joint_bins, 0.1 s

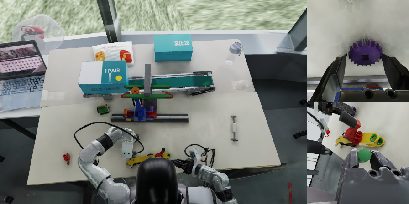R joints 16 -39 -6 -33 79 50 18, 165 -72 49, 41 83 -38, 35 -52 -78, 17. L joints -83 60 -82 2 38 -44 -54, 290 126 19, 25 -3 -97, 13 99 0, 53. Camera -30 8 1063, 45 0 -90, -3 -100 -2

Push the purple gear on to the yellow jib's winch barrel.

128 128 128 128 128 128 128 0 128 128 128 128 128 128 128 35
